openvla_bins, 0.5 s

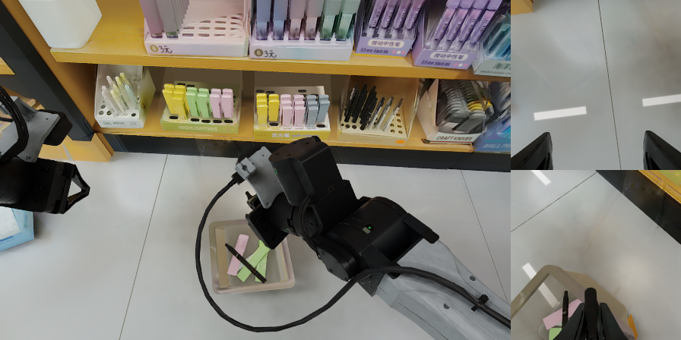R -1 55 509, -50 -3 87, 70 -61 37, 10. L -293 26 458, 8 14 99, 98 15 -10, 59. Camera 678, 0 -53 -85

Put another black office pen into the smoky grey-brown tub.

105 145 126 117 127 100 9 128 128 128 128 128 128 156
